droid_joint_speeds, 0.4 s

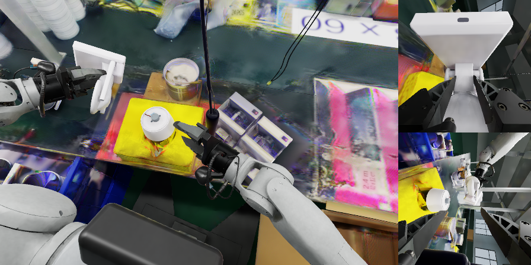R joints -64 -35 33 -131 -40 -11 14, 301 97 278, 26 95 -18, 5 17 98, 80. L joints 79 30 -27 -109 -153 18 -48, 372 384 282, 79 -53 -32, 13 -37 92, 40. Camera 115 -32 818, 35 14 -93, 38 -92 0

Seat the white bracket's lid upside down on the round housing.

[0.03, -0.13, -0.01, -0.03, -0.02, 0.11, 0.09, 0.06, -0.04, 0.01, 0.12, -0.17, -0.07, -0.07, -0.16, 1.00]
